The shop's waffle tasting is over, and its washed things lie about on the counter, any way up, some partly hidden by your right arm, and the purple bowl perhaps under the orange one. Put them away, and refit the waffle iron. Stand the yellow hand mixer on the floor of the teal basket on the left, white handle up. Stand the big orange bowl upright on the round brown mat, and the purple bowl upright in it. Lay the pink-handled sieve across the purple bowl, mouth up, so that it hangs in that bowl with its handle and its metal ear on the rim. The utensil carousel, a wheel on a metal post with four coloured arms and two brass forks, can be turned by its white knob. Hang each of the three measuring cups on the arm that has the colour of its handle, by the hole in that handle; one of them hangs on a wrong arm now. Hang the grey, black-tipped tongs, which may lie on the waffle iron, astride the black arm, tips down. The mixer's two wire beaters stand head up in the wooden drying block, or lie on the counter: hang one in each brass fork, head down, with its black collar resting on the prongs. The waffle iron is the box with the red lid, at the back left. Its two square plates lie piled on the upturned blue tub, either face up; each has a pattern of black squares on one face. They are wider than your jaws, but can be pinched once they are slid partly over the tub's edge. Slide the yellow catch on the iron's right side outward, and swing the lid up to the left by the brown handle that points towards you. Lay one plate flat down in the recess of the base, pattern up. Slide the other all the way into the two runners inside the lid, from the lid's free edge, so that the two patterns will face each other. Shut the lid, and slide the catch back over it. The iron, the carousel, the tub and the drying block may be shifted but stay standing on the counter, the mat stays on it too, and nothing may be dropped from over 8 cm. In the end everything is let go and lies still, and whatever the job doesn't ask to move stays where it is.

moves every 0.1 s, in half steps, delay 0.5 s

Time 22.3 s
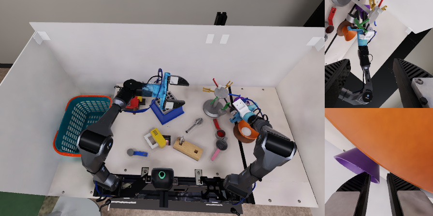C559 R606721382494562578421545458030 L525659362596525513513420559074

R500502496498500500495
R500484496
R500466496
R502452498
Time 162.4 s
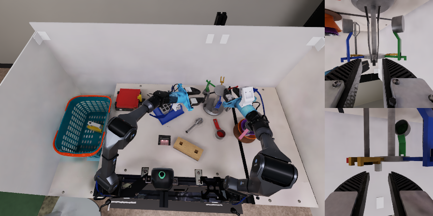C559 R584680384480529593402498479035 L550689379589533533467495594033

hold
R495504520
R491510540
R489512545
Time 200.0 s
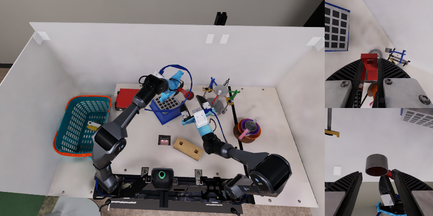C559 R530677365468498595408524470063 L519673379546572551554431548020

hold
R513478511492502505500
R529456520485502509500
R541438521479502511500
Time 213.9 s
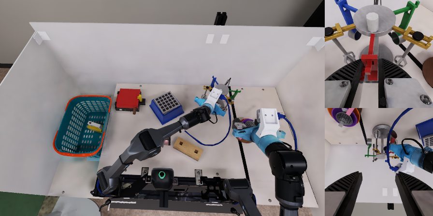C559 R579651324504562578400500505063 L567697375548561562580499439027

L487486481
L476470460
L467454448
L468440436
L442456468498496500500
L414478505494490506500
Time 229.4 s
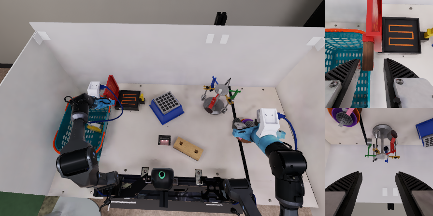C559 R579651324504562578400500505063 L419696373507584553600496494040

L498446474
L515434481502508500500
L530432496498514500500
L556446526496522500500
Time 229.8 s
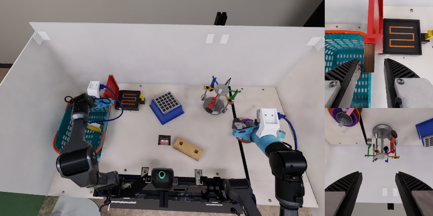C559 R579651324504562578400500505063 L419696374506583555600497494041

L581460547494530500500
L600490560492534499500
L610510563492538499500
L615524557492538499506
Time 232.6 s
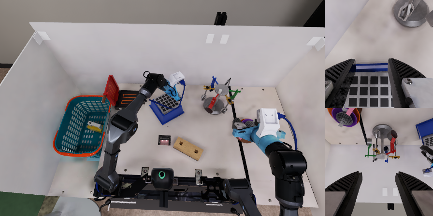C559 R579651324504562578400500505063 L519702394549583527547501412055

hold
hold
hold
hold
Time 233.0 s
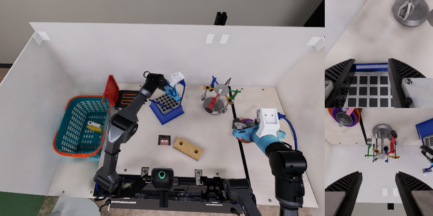C559 R579651324504562578400500505063 L519703394549583526547500412055

L496518504
L494538504
L496544504
L498538504
L498520506
L498510506
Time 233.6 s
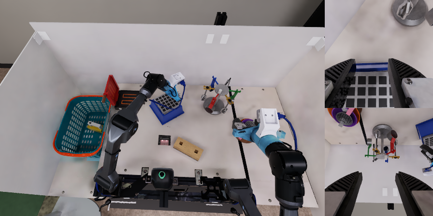C559 R579651324504562578400500505063 L520704393549583525547499412055

L490506503502492498500
L480506499500488498500
L474502498500478498500
L468496498500470500500
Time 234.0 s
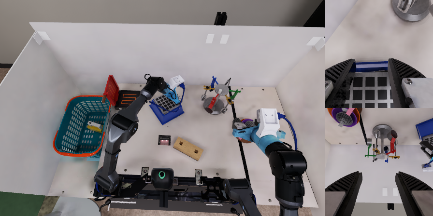C559 R579651324504562578400500505063 L520709393549584524546498411055

L464498500500464500500
L458502501500462502500
L460504501502464502500
L462502500502464502500
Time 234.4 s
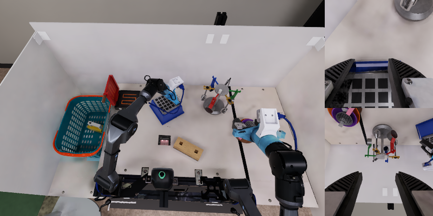C559 R579651324504562578400500505063 L519711393549583526549498413055

L464502500500464502500
L464502498500464502500
L474502496502476502500
L486502497502488502500
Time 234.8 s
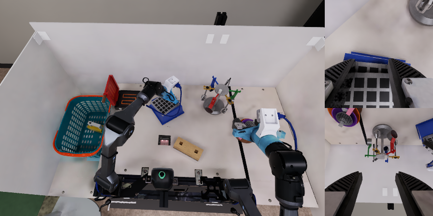C559 R579651324504562578400500505063 L512710393543583536567497426055

L494500498
L496500496
L498500496
L498502496
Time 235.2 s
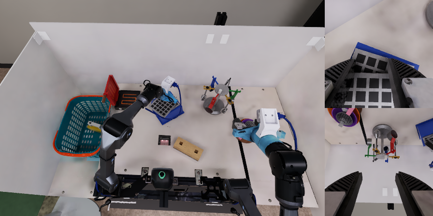C559 R579651324504562578400500505063 L507710393535583543579498439055

hold
hold
hold
hold
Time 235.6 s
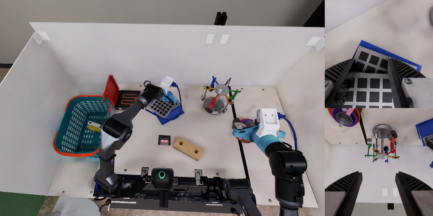C559 R579651324504562578400500505063 L507710393534583544581498442055

hold
L502478502
L504454504
L477450521504486494500
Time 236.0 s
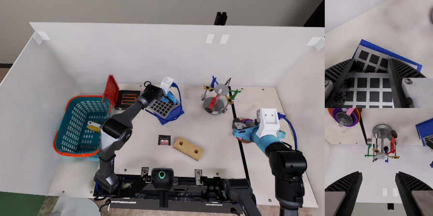C559 R579651324504562578400500505063 L506710393533583544581499442055

L449452539511472491500
L425464547515458485500
L409470552519452479500
L403472546522450473500
L405470540524452471500
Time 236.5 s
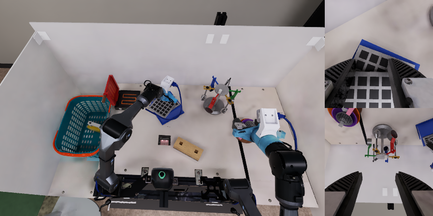C559 R579651324504562578400500505063 L506708393533584544582498442055

L412466531524456465494
L416462523526458462494
L423462509525464457492
L430464498523468453495
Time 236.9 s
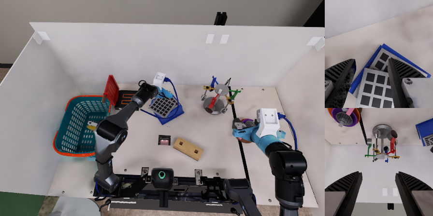C559 R579651324504562578400500505063 L495704397528578555592495461055

L443468482521474449493
L454472471517478445495
L467478458512484441493
L479482447508490438495
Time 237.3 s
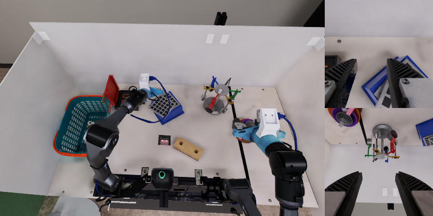C559 R579651324504562578400500505063 L481702400524567570597480486049

L496490434502498436494
L507494428498502438500
L515500427494504439495
L521502427492506441500
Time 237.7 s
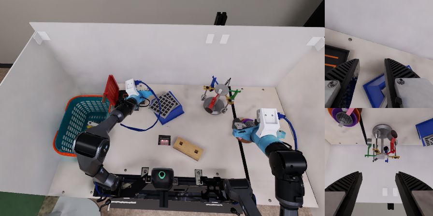C559 R579651324504562578400500505063 L471700395527553580590456499040

L524508431490508443500
L526512438487508445500
L525520455487508449500
L524528471489506451500
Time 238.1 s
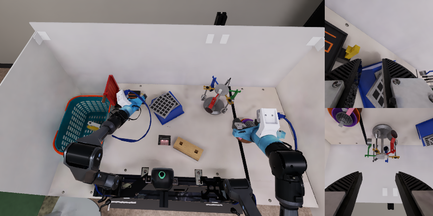C559 R579651324504562578400500505063 L470701383540543581570428504033

L515532487489502453500
L506532494491498457500
L496516504496494472500
L491502509501494484500
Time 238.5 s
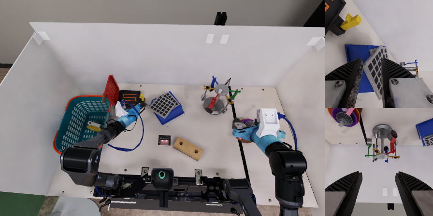C559 R579651324504562578400500505063 L474704371555534577543410509031

L491496511502496494500
L491496511
L491500509
L491500509
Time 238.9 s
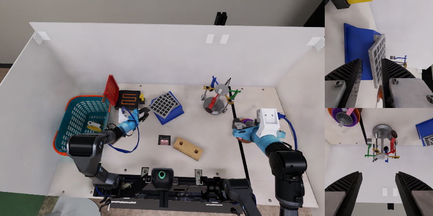C559 R579651324504562578400500505063 L478710366564525573521403516031

L493498510
L496496508
L498496506
L498496504
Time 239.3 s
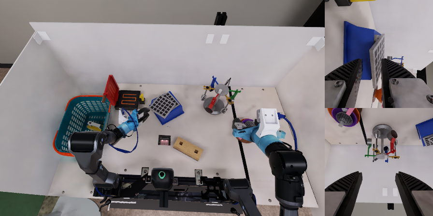C559 R579651324504562578400500505063 L478711366564523573516403516031

L498498504
hold
hold
hold
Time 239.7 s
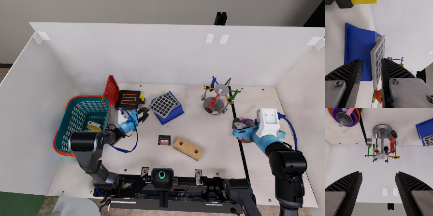C559 R579651324504562578400500505063 L477711367564523574516403517031

hold
L515504513
L528506528
L536508538502498498500
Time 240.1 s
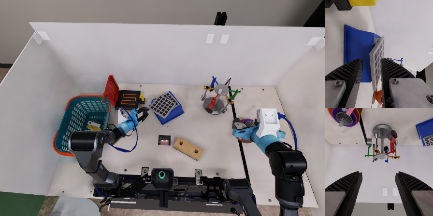C559 R579651324504562578400500505063 L476711367563522574516403516031

L536512538
L528514532
L523510523
L513508511
L508508502
L504508498498500502469
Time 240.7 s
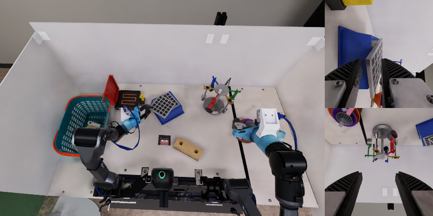C559 R579651324504562578400500505063 L480711372563521575515402515031

L504508498498502502469
L504506498498502502484
L502514494494500504489
L501522492492500505491
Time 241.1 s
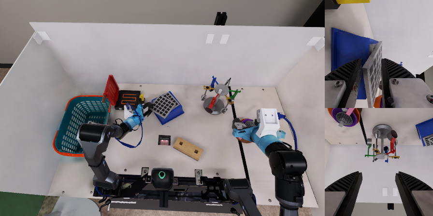C559 R579651324504562578400500505063 L483712376563520575514402514031

L501522492492500505491
L501522492494502506491
L497506492494500506491
L495492490496500506491
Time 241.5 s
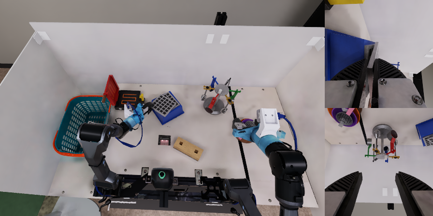C559 R579651324504562578400500505063 L483710377563517576512401511010

L493480490
L491472489
L493466490
L493460490
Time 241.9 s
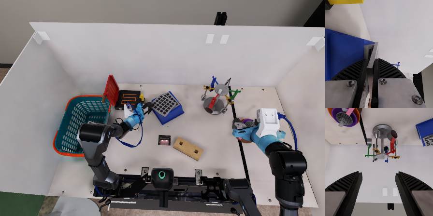C559 R579651324504562578400500505063 L484710377563517576512401512010

L495456490
L497446492506504498493
L498450496506502494493
L502454500508502493493
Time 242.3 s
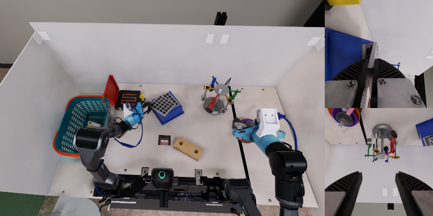C559 R579651324504562578400500505063 L483707376562521576514402516008

L504456504511502491493
L504458506513502491493
L506456506513502491493
L506456506513502491493
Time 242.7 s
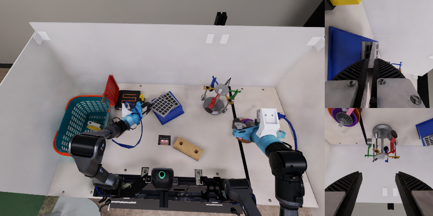C559 R579651324504562578400500505063 L482705374561527575518404520008

L506458506513502491493
L506462506512502493493
L506470504508502493493
L504480504506502496493
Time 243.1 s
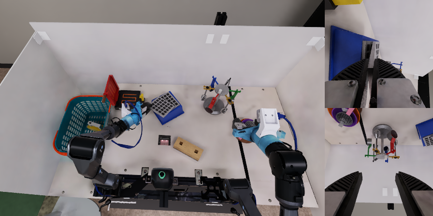C559 R579651324504562578400500505063 L481705373561528574519404521008

L502490504
L500494504
hold
hold
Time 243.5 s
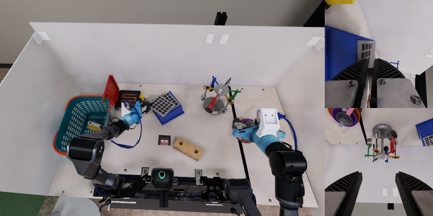C559 R579651324504562578400500505063 L482702374562524575517403517008

hold
hold
L479486515511496511493
L460468532523494523493
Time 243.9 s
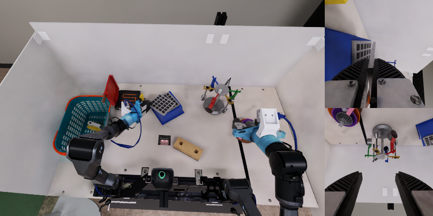C559 R579651324504562578400500505063 L482700374563522575516402515008

L439452542532492536493
L429448546535490544493
L423448541535488548493
L421450539533486550493
L420448535531486550493
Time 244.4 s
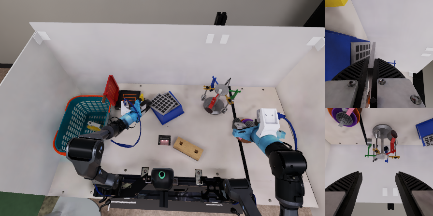C559 R579651324504562578400500505063 L481699375562521576518402512008

L418448533531486550493
L416446529529484552493
L414446525527482552493
L413444521525482552493
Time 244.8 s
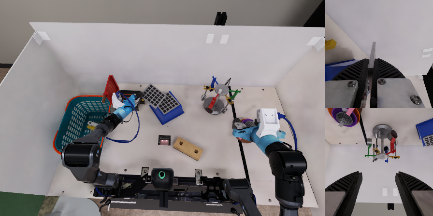C559 R579651324504562578400500505063 L469689383554517583539408494008

L411444516525480552493
L409444512523480554493
L409444508521478553493
L408448504519478553493
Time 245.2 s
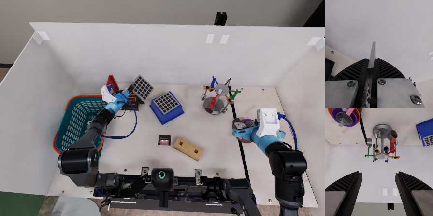C559 R579651324504562578400500505063 L456679388543514589562424482008

L408450500517476555493
L414466497515476551493
L420478495513478549493
L432498496510480539493
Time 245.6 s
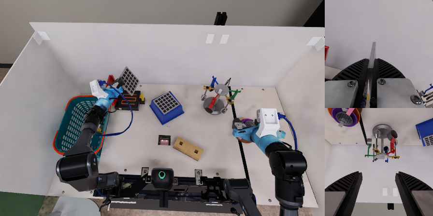C559 R579651324504562578400500505063 L442668391530511595583447480008

L442512496506482530493
L464516496503488518493
L482514499499494508493
L494512500
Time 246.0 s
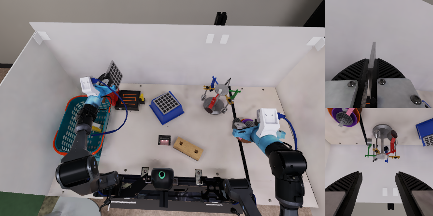C559 R579651324504562578400500505063 L428660391517508598596476485008

L496510502
L496510502
L496510502
L496510500
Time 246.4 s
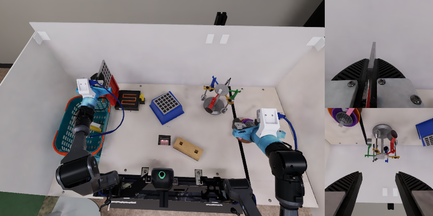C559 R579651324504562578400500505063 L420660390509505599599494492008

L498510500
L498508502
L500504502
hold
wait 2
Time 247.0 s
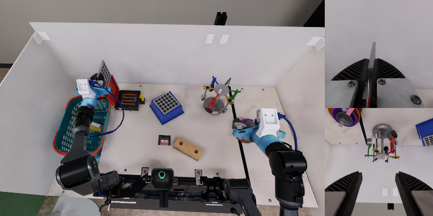C559 R579651324504562578400500505063 L420660390508506600600494492008

L498506502
L498510504
L502514502
L506514502
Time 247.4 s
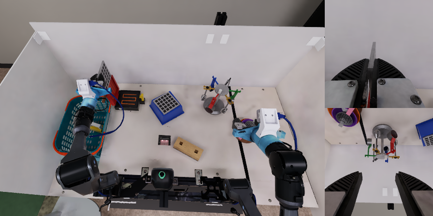C559 R579651324504562578400500505063 L419661390508506600599493493008

L506516500
L504518500
L504516500
L504516500
L504514500
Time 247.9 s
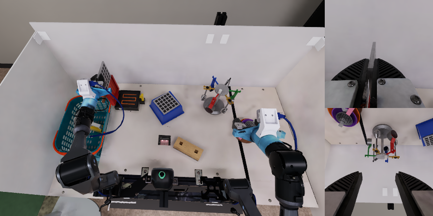C559 R579651324504562578400500505063 L419662391507506600600493493008

L504514500
L504514500
L504514500
L504512500
